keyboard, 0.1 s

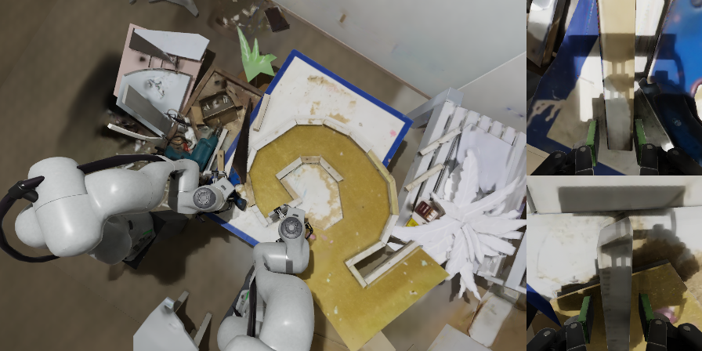R 121 1254 -152, 10 98 -18, 84 2 55, 50. L -186 1278 -3, 0 100 -1, 100 0 2, 39. Camera 1359, 0 100 8, 100 0 0

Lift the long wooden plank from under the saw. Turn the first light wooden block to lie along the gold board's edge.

R> x1
